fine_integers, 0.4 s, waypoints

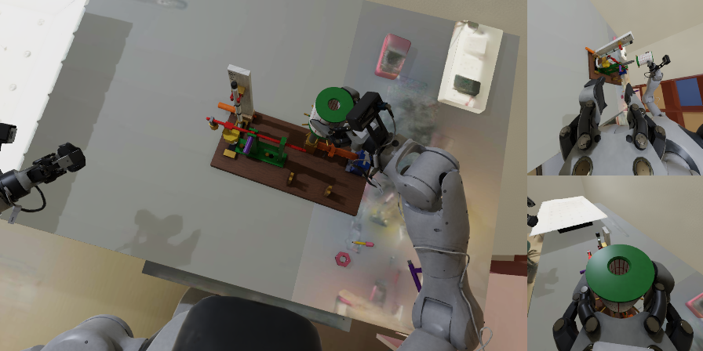R 565 -45 337, 44 88 -16, 89 -45 -1, 85. L 335 439 304, 74 -63 -24, -14 -49 86, 32. Camera 242 4 1031, 21 6 -98, 26 -97 0
56480,-4472,33654,-16918,-10351,-14317,8489,33543,43891,30401,18864,3623,9362,3167

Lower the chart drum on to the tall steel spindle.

57107,-3820,33136,-16865,-10394,-14306,4464,33541,43894,30396,18881,3640,9372,3196
